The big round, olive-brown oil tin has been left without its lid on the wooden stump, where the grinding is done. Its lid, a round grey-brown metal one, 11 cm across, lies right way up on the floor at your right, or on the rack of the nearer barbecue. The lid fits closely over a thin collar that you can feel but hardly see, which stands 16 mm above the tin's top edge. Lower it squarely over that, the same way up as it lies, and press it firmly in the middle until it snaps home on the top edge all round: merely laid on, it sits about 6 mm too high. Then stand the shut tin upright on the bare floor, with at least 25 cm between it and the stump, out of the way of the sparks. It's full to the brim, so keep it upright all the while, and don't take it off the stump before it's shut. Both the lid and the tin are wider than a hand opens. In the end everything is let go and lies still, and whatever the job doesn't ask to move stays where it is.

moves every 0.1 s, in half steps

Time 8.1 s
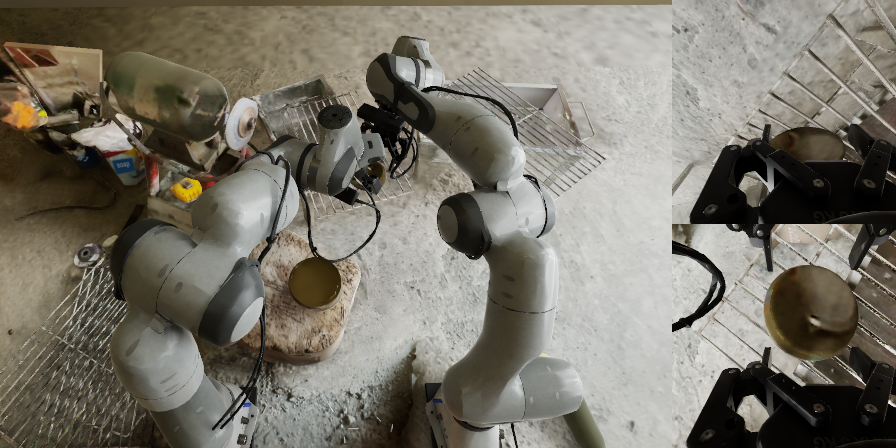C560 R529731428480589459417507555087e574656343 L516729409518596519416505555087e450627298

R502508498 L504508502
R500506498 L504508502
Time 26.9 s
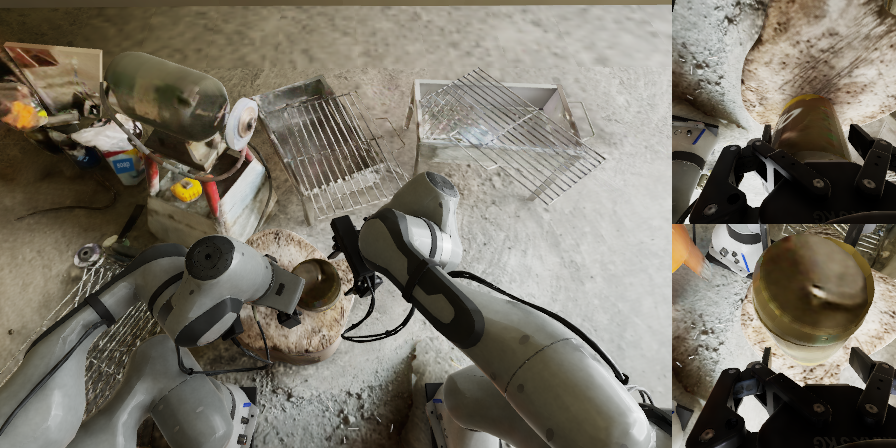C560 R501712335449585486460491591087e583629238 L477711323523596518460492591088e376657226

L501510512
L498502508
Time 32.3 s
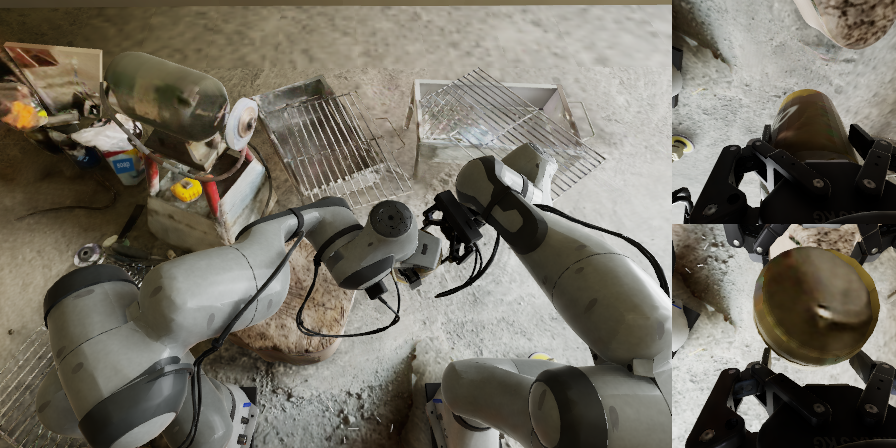C560 R558724358453587484452490587088e584622257 L540723348520596520452491587088e435620273

R515538519496496504500 L556536547502498494500
R513540519496496504500 L556536545504498494500
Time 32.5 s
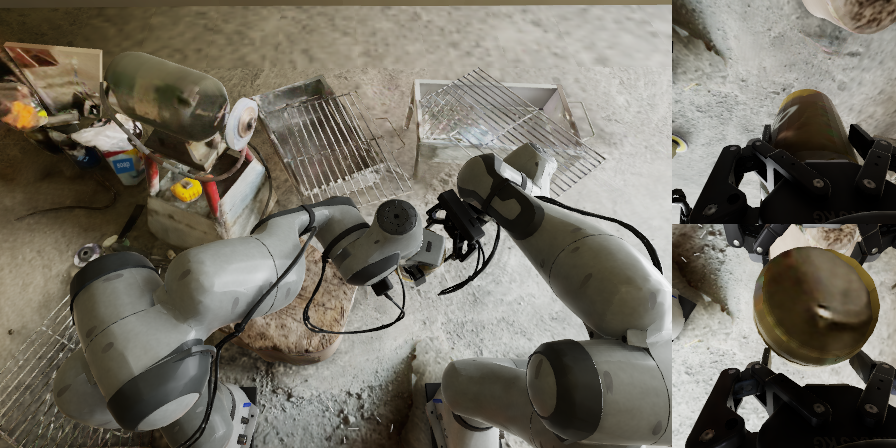C560 R563730363454587484452491587088e584620266 L545730353520596520452492587088e442621279

R515542517498496506500 L558538545504498496500
R519542511496496506500 L560538539504498496500
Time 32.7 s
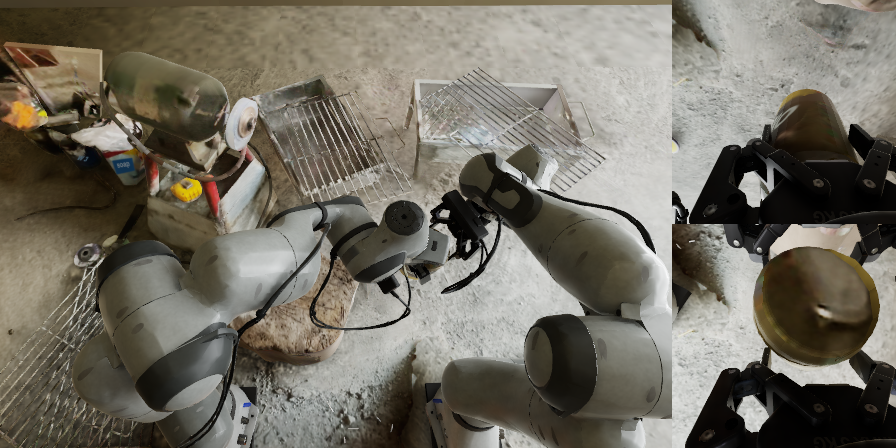C560 R567735366454587484452491587088e585620272 L549735356520596521451491587088e448623284

R522540507496496506500 L562536533
R526538501496496504500 L567534529502498494500
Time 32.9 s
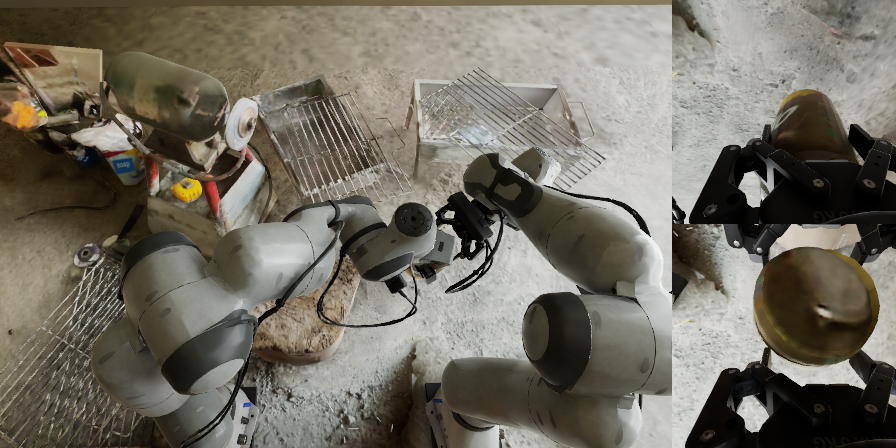C560 R571740369454587483451491587088e586620278 L554740358520596521451491587088e453625289

R526538497 L567534525502500494500
R532534492496498504500 L573532520502500494500
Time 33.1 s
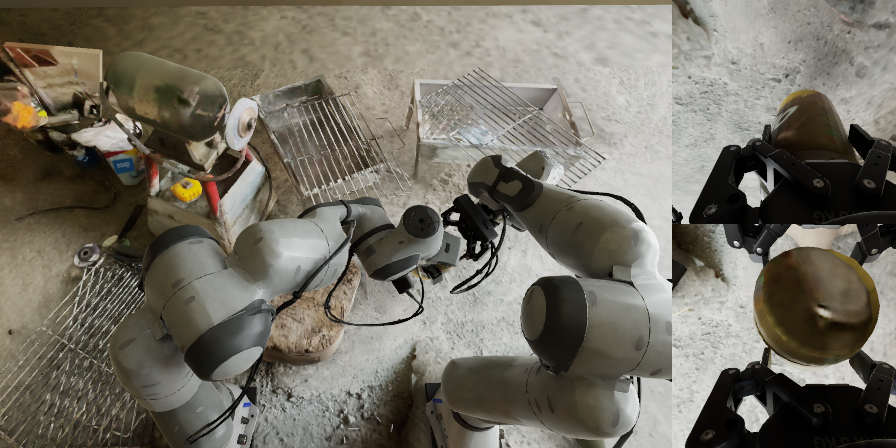C560 R575744370455588483451491587088e586620282 L558744359520596520451492587088e457627292

R535532486498498506500 L575528514504498494500
R539524478498496506500 L580520506504498496500
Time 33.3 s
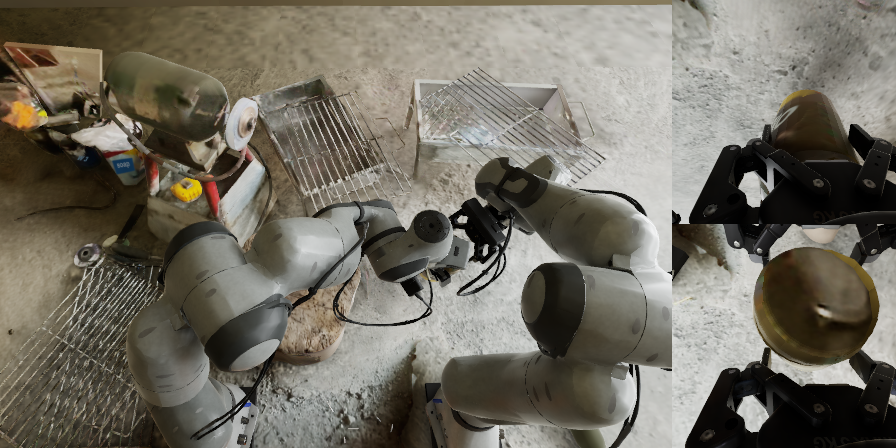C560 R583749370455588484451491587088e588620286 L566749359520596521451492587088e463631296

R539520474498498506500 L580516500
R542514468496498506500 L580510496
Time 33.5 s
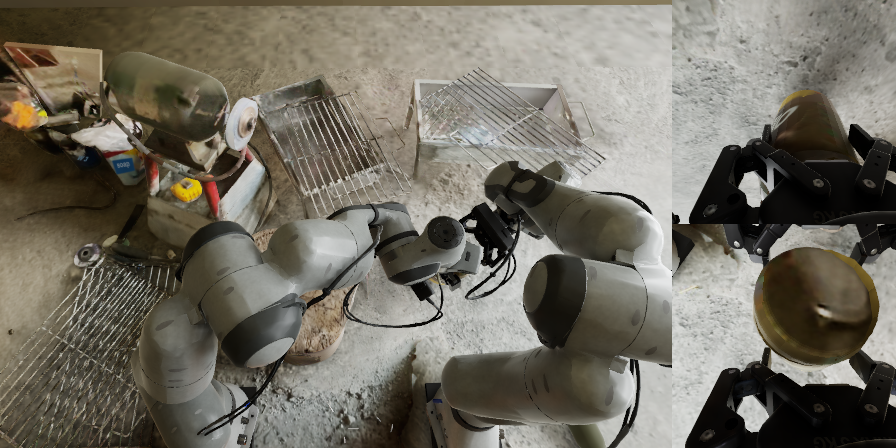C560 R590751368455588484451491587088e589621288 L573752358520596521451491587088e468634297

R542514468496498506500 L580508496
R540508462496498506500 L581504490502500494500
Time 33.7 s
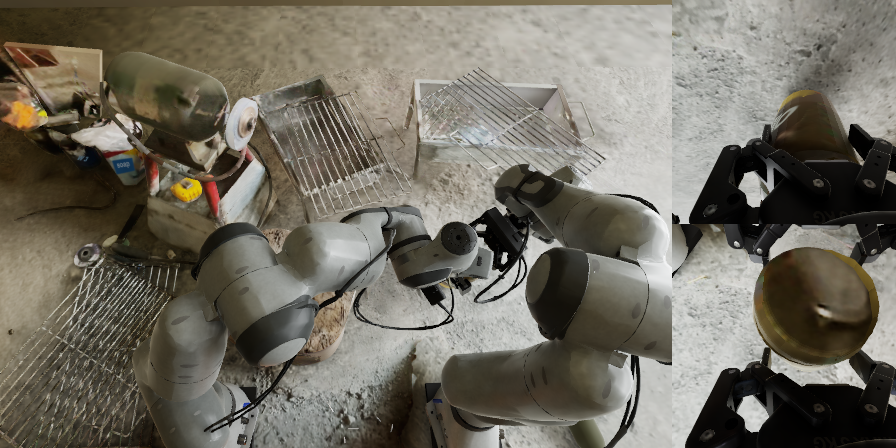C560 R597753366455588484451491587088e590621289 L579754356520596521451491587088e472637298

R540504460496500506500 L581500488502502494500
R538504454496498506500 L579498484
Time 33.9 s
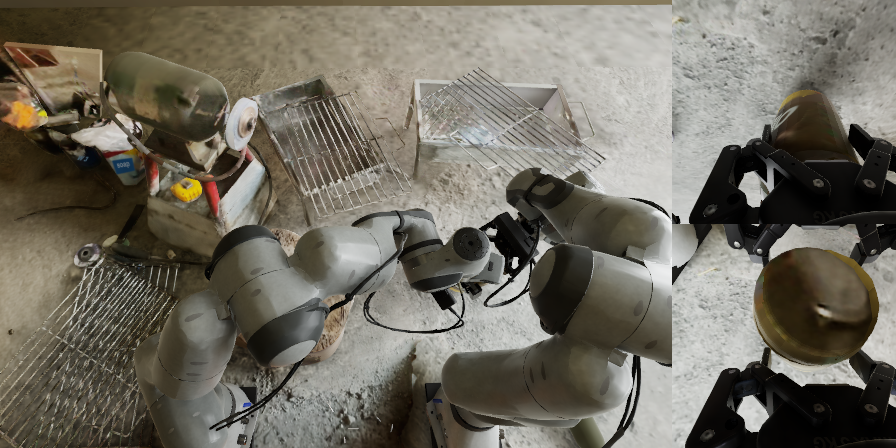C560 R602754364455588484452491587088e591621290 L584754354521595521452492587088e475640299

R534506456498498506500 L573500484
R512502467498498506500 L552498493
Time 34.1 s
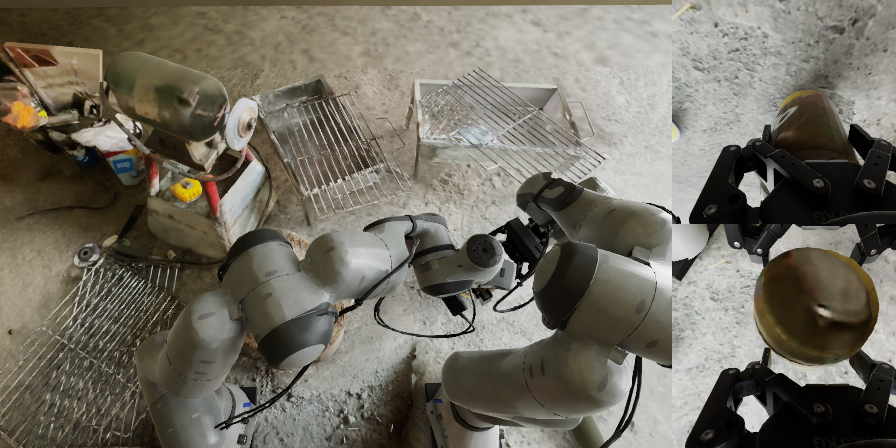C560 R609755360455588484452491587088e593621290 L592756350521596521452492587088e479643299

R504500470498498506500 L544494498
R502500470496498506500 L542494498
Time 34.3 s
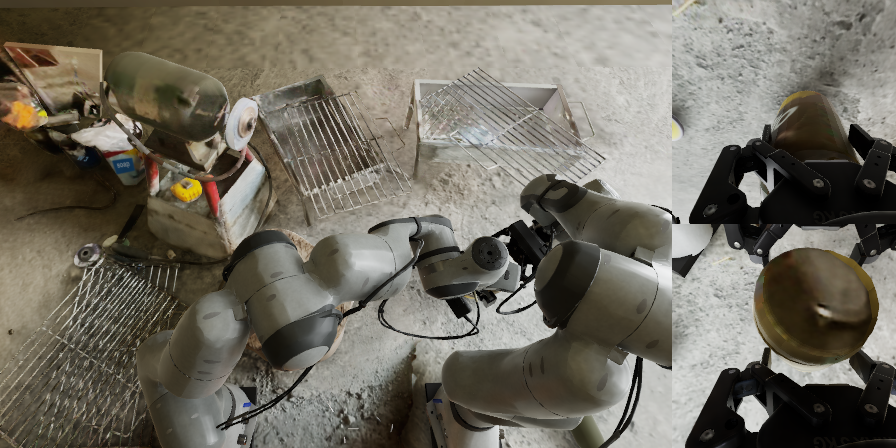C560 R611756359455588484452491587088e593621290 L594756349521596520452492587088e480644299

R510502464496498506500 L550496493
R504502468498498506500 L544496496
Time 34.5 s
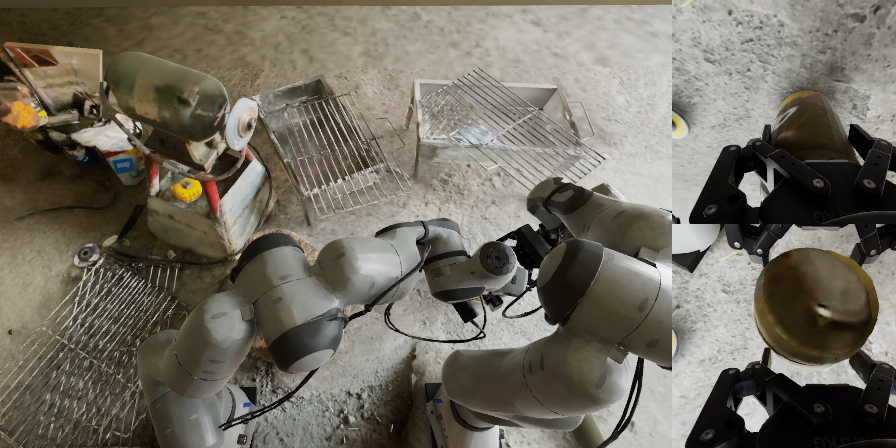C560 R614756357455588484452491587088e594622290 L597757347521596520452492587088e482646298

R487498479498498506500 L528492507
R479504483496500508500 L517496511
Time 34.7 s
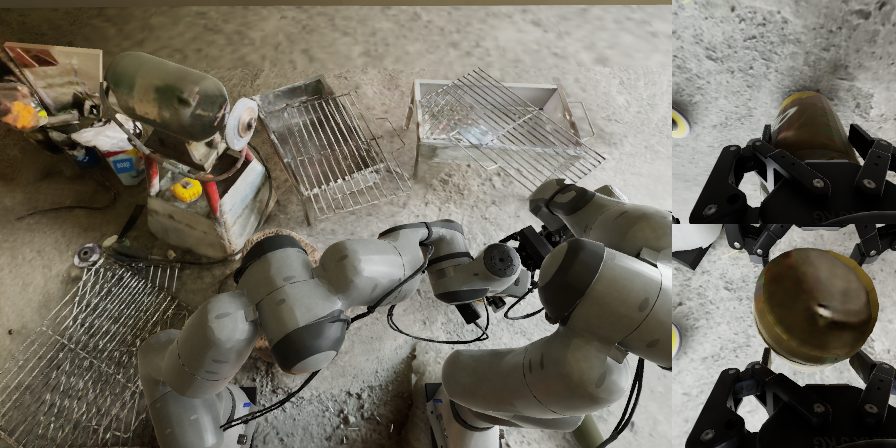C560 R616757357456588484452491587088e594622290 L598757346521596521452492587088e483647298

R475510485496500508500 L515502513
R475510485496498508500 L515502513504500494500
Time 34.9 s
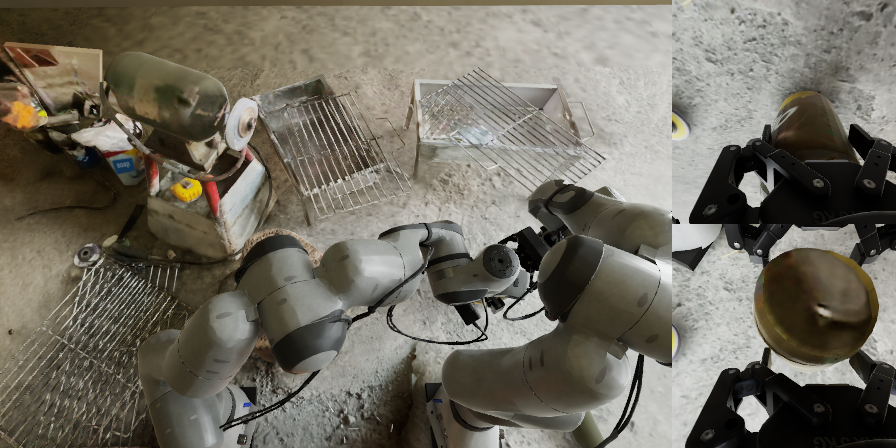C560 R616759356455588484452491587088e595622291 L598759346521596520452492587088e484647298

R477506487498498506500 L517500513504500494500
R475506485498498506500 L515500513
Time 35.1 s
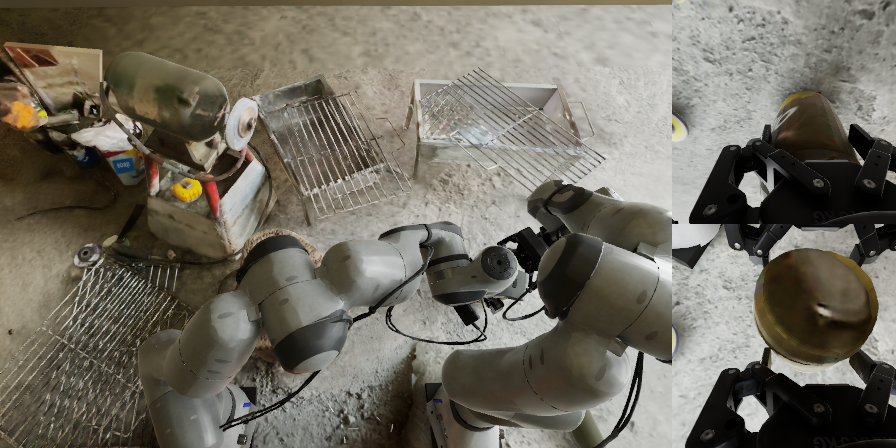C560 R616759356455588484452491587088e595622292 L598760346521596521452491587088e484648299

R477506485498498506500 L515498511
R477506485498498506500 L517498513
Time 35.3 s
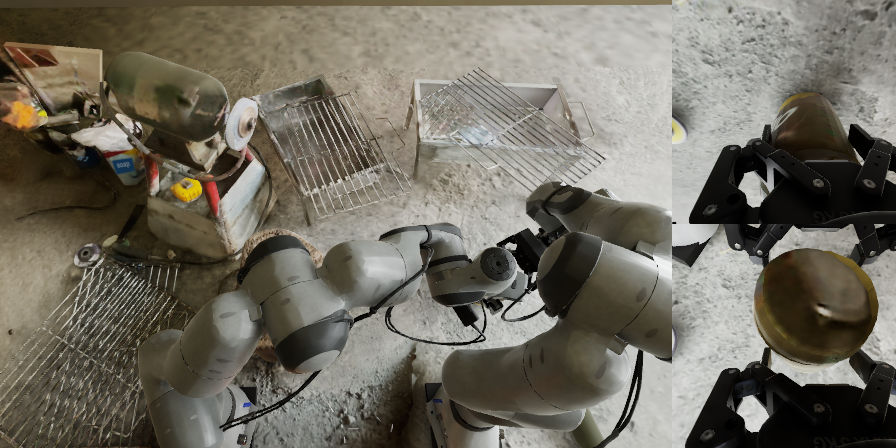C560 R616760356455588484452491587088e595622293 L598761346521596521452491587088e484648299

R477506485498498508500 L515498513
R475504485498498508500 L515496513
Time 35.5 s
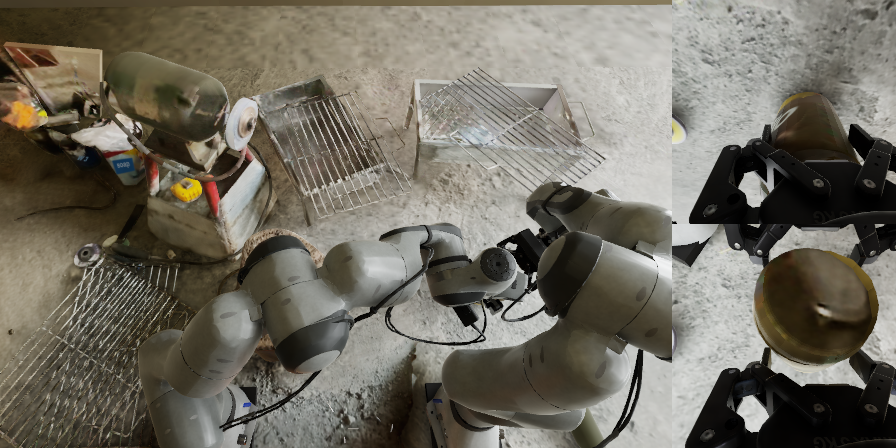C560 R616761356455588484452491587088e595622293 L599761346521595521452491587088e485648299

R475504485496498506500 L515496513
R473502485496498506500 L513496511
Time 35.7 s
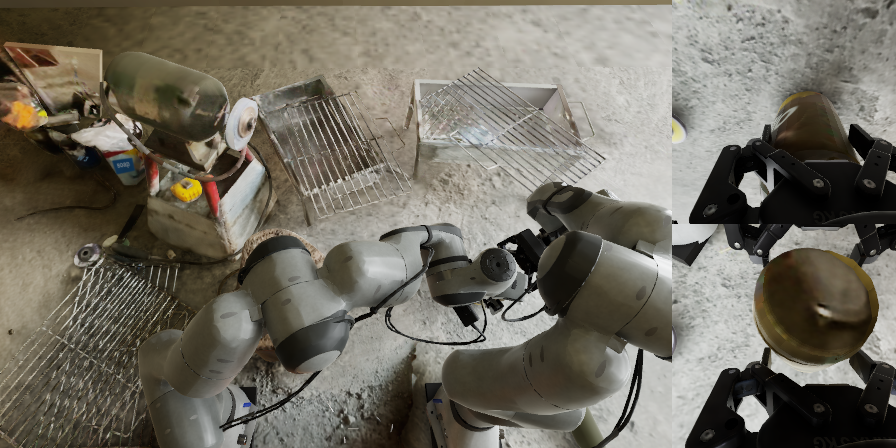C560 R616761356455588484452491587088e595622293 L599761346521595521452491587088e485648299

R473502485496498506500 L513496511
R473502485496498506500 L513496511
R473502485496498506500 L513496511
R473502485496498506500 L513496511
R473502485496498506500 L513496511
R484502491496498506500 L504496504
R496502498498498506500 L494496498
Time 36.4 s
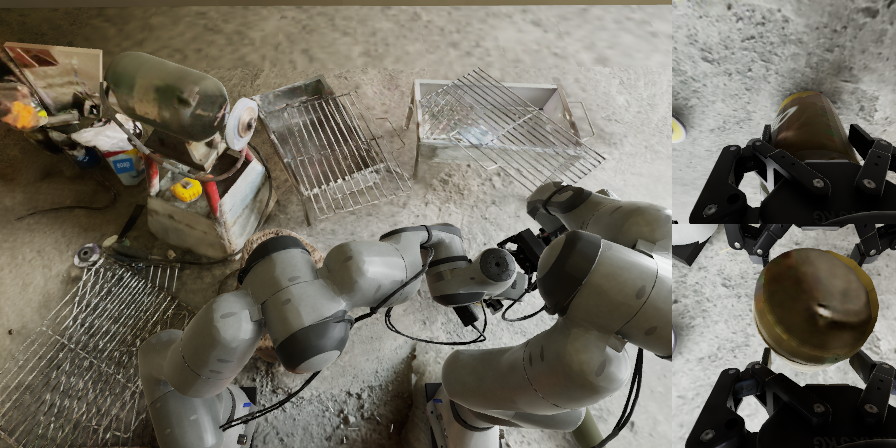C560 R616761357455588484452491587088e595622293 L599761347522595521452491587088e485648299

R514498507 L478492491
R529492516500500500500 L465488484500500502500
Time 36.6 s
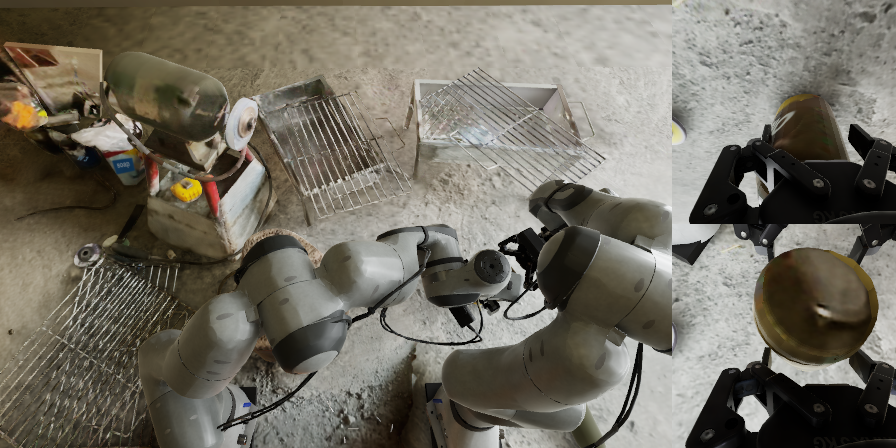C560 R618761358454587483452491587088e596623296 L596761346523595522452491587088e483646298

R535478522 L467474488
R529468520 L470468496
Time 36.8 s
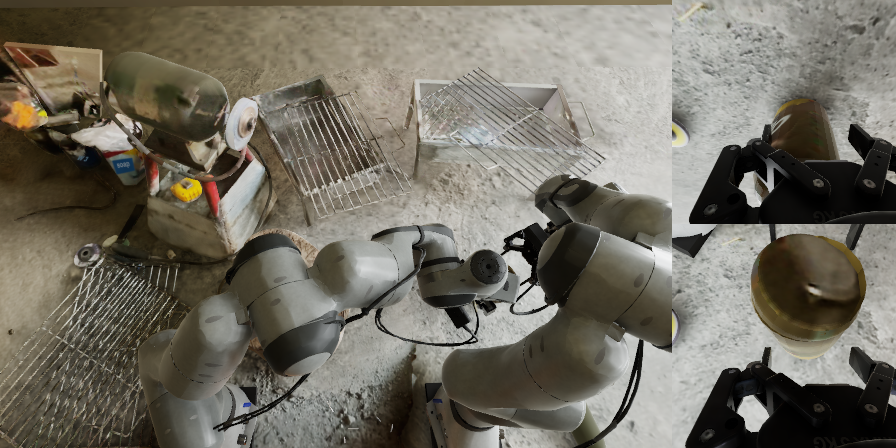C560 R622758360455588483452492587087e597623297 L593759346522595522452491587088e480643297

R527466515502500500500 L472466501
R525466515 L472466499498500502500
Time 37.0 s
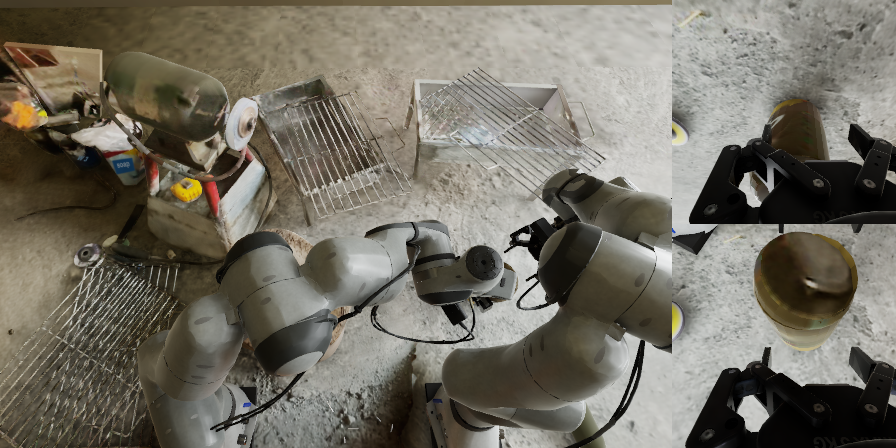C560 R625755362455588484452491587087e597624297 L590755346522595522452490587088e478641296

R512476507 L486478495
R500488500 L496490494
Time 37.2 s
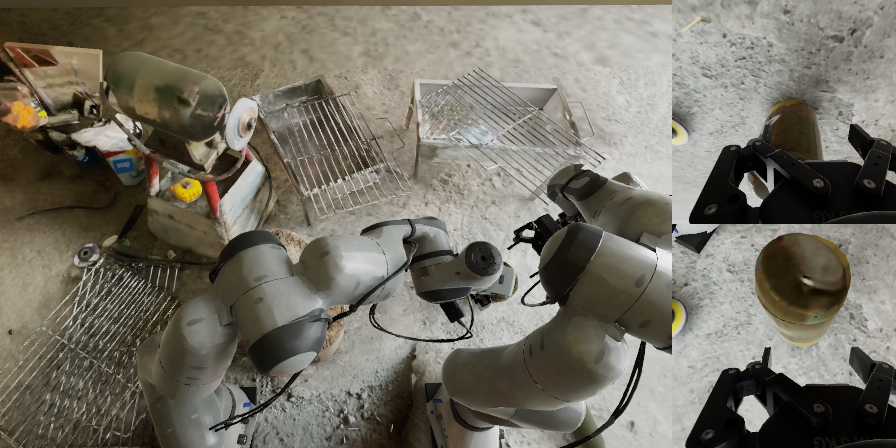C560 R626753363455588484452491587087e597623296 L588754347521595522452490587088e476639296

R496498496 L502500492
R496498498 L502498496
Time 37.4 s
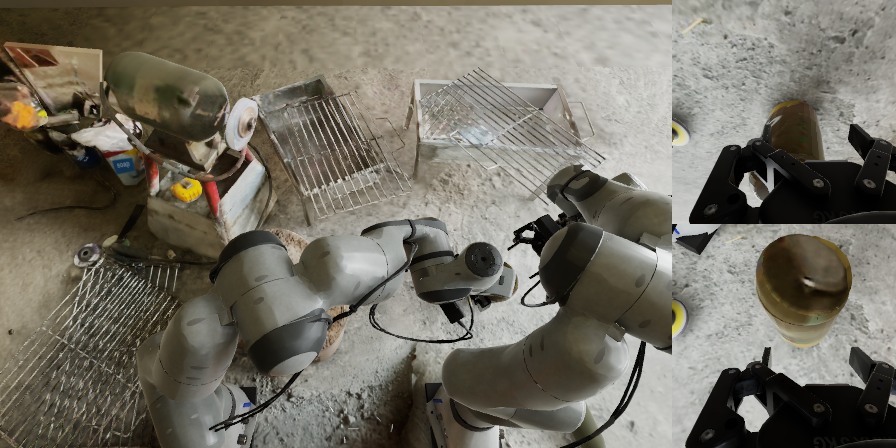C560 R626753362455588484452491587087e597623296 L589754346521595522453490588088e476640296

L502498496
L502498496
L502498496
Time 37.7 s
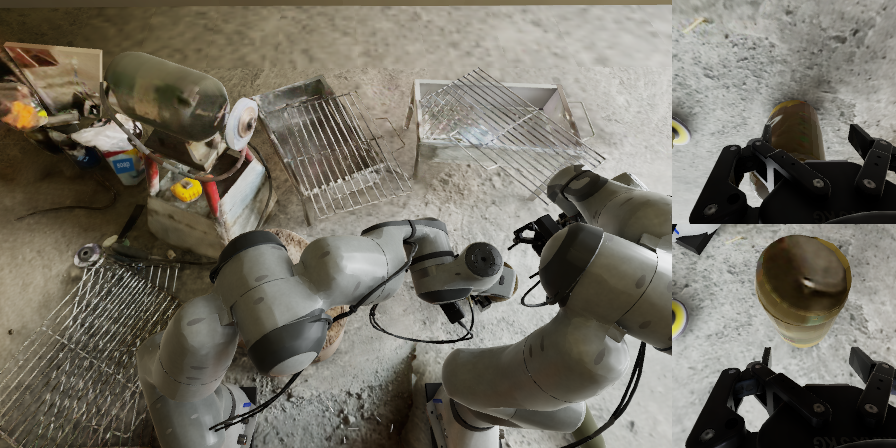C560 R626753362455588484452491587087e597623296 L589754346521595522452491587088e476640296

hold
hold
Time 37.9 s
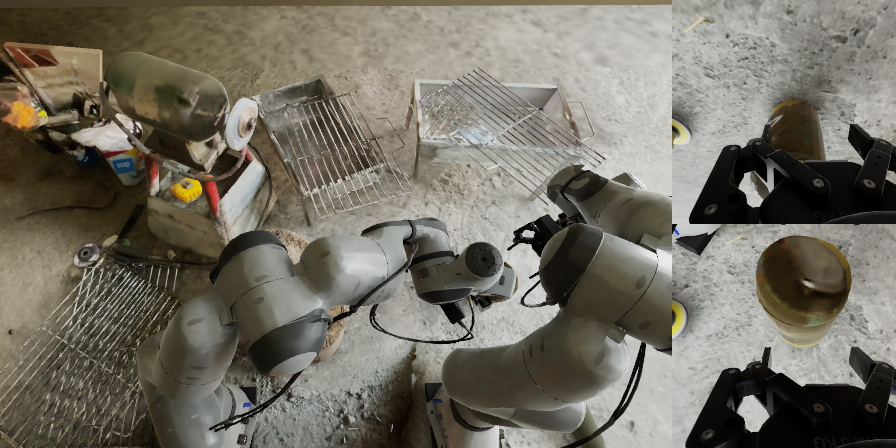C560 R626753362455588484452491587087e597623296 L589754346521595521452491588088e476640296

hold
hold
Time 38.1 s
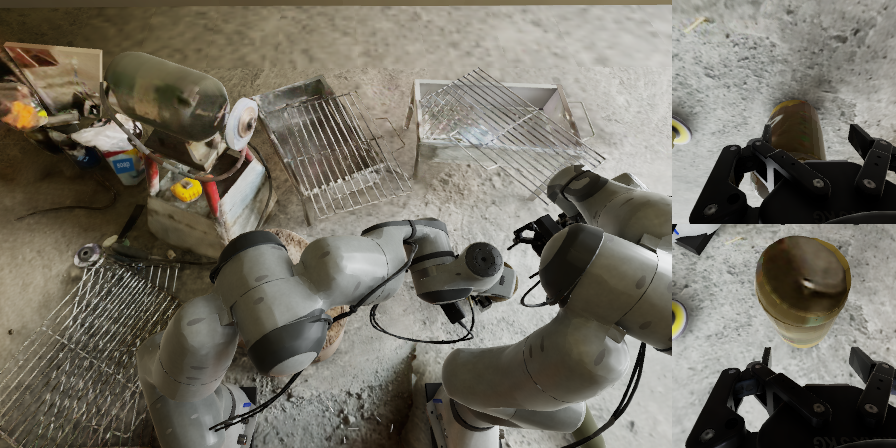C560 R626753362455588484452491587087e597623296 L589754346521595521452491587088e476640296

hold
hold
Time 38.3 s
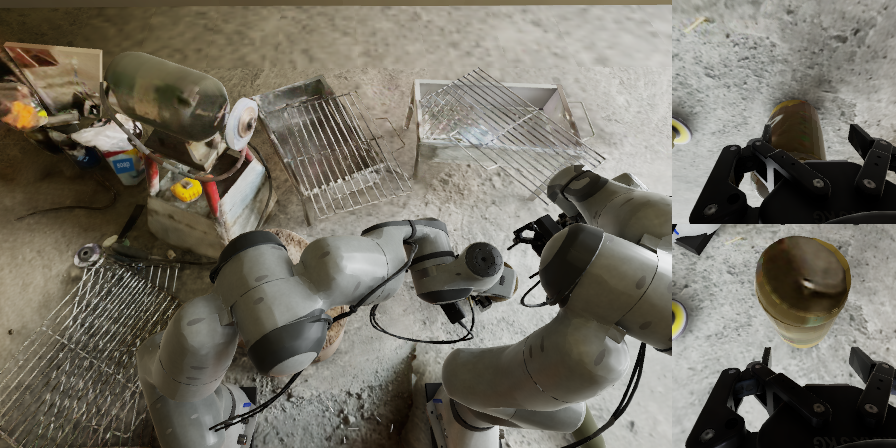C560 R626753362455588484452491587087e597623296 L589754346521595521452491588088e476640296

hold
hold
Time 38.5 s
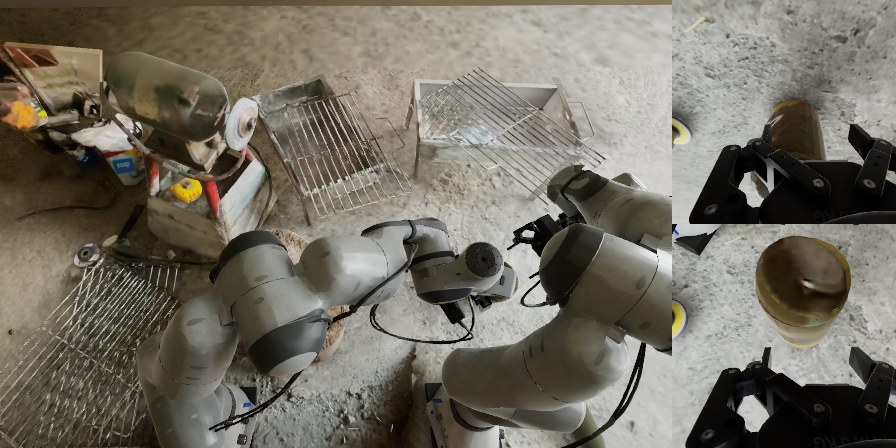C560 R626753362455588484452491587087e597623296 L589754346521595521452491588088e476640296

hold
hold
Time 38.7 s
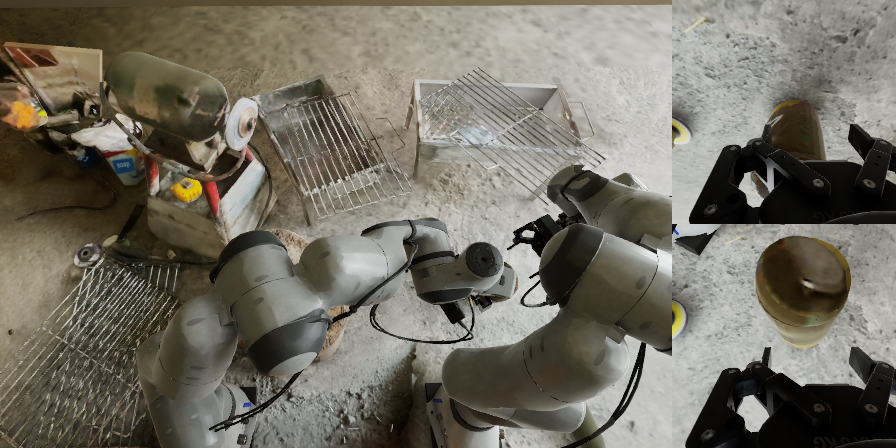C560 R626753362455588484452491587087e597623296 L589754346521595521452491587088e476640296

hold
hold
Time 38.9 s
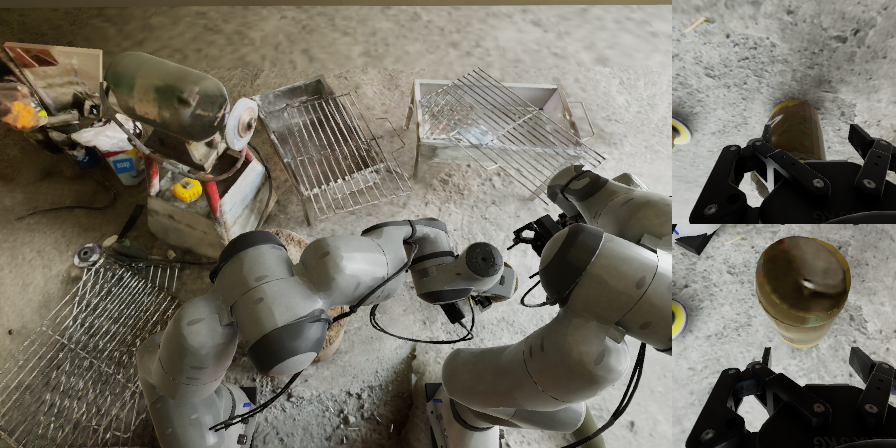C560 R626753362455588484452491587087e597623296 L589754346521595521452491587088e476640296

done
